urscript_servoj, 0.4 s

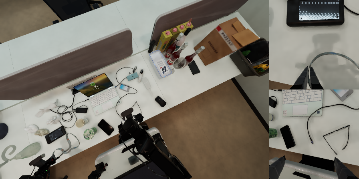R joints 21 91 107 -78 -8 23, 329 -159 273, 35 28 -89, 3 -96 -29, 87. L joints 45 97 73 -39 12 36, 307 569 100, 44 17 -88, 14 -98 -12, 4. Camera 414 -252 847, 15 -7 -99, -43 -90 0
servoj([0.3590, 1.5839, 1.8610, -1.3678, -0.1458, 0.4056]) # right
rq_move(1) # right
servoj([0.7898, 1.6907, 1.2700, -0.6856, 0.2083, 0.6343]) # left
rq_move(245) # left

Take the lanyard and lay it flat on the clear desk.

rq_move(0) # right
servoj([0.8099, 1.8129, 1.1009, -0.3746, 0.2423, 0.6532]) # left
rq_move(255) # left
